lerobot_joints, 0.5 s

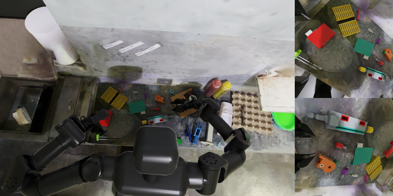R joints -35 -50 65 -85 0 -13 46, 435 -138 65, 10 65 -75, 88 29 37, 32. L joints 76 65 69 -159 56 71 -22, 233 312 219, 28 -23 -93, -78 -62 -8, 107. Camera 37 29 1284, 34 2 -94, 8 -100 1
{"right_j1.pos": -35.3, "right_j2.pos": -50.3, "right_j3.pos": 64.6, "right_j4.pos": -84.8, "right_j5.pos": 0.2, "right_j6.pos": -13.0, "right_j7.pos": 46.0, "right_grip.pos": 30, "left_j1.pos": 75.8, "left_j2.pos": 64.8, "left_j3.pos": 69.3, "left_j4.pos": -159.0, "left_j5.pos": 55.8, "left_j6.pos": 71.1, "left_j7.pos": -22.0, "left_grip.pos": 100}

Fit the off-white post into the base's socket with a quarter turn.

{"right_j1.pos": -42.3, "right_j2.pos": -63.1, "right_j3.pos": 68.3, "right_j4.pos": -84.5, "right_j5.pos": 29.8, "right_j6.pos": -41.2, "right_j7.pos": 44.4, "right_grip.pos": 30, "left_j1.pos": 75.8, "left_j2.pos": 64.8, "left_j3.pos": 69.3, "left_j4.pos": -159.0, "left_j5.pos": 55.8, "left_j6.pos": 71.1, "left_j7.pos": -22.0, "left_grip.pos": 100}
